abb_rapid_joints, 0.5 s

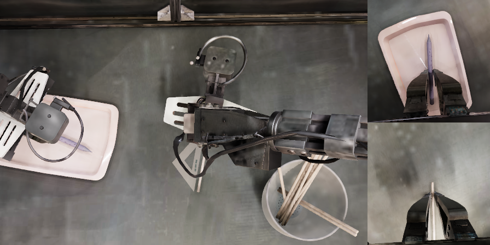R joints -18 29 6 -26 54 99, 212 -65 13, 36 -8 -93, -20 -98 0, 3. L joints 50 3 47 -30 39 96, 179 228 19, -15 -31 -94, -91 41 2, 8. Camera -7 -13 703, 29 0 -96, -1 -100 0
T_ROB_R: MoveAbsJ [-17.8,28.6,6.3,-26.5,54.3,99.5], vmax, fine, tool0;
T_ROB_R: g_MoveTo 3.4;
T_ROB_L: MoveAbsJ [50.4,2.6,46.6,-30.0,39.0,95.6], vmax, fine, tool0;
T_ROB_L: g_MoveTo 8.2;

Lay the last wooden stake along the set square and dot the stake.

T_ROB_R: MoveAbsJ [-17.8,28.6,6.3,-26.6,54.3,99.5], vmax, fine, tool0;
T_ROB_R: g_MoveTo 13.8;
T_ROB_L: MoveAbsJ [50.1,3.1,46.8,-30.3,37.9,95.8], vmax, fine, tool0;
T_ROB_L: g_MoveTo 22.5;
